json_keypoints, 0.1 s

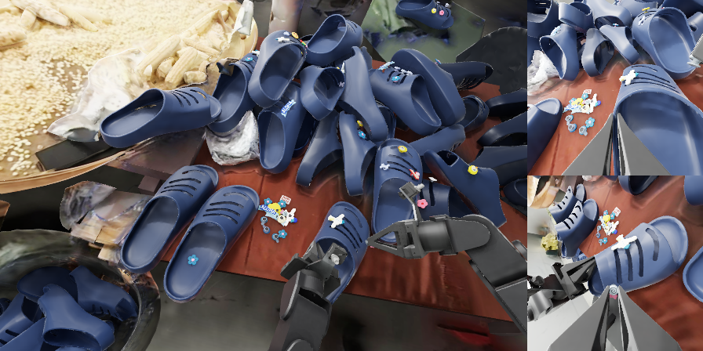R 540 -261 129, 20 64 -74, 23 -76 -60, 12. L 554 -147 75, 80 -43 -43, -54 -82 -18, 6. Camera 407 60 645, 50 -17 -85, -13 -98 12
{"right": {"points": [515.8, -338.5, 217.5, 535.8, -249.0, 138.4, 543.4, -273.8, 118.9]}, "left": {"points": [458.4, -95.4, 125.9, 546.8, -157.8, 72.4, 560.9, -136.1, 77.1]}}

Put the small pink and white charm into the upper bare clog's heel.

{"right": {"points": [541.6, -293.1, 230.1, 560.4, -214.0, 141.3, 566.9, -229.8, 130.9]}, "left": {"points": [458.4, -95.6, 126.1, 548.4, -155.3, 73.0, 559.2, -138.9, 76.6]}}
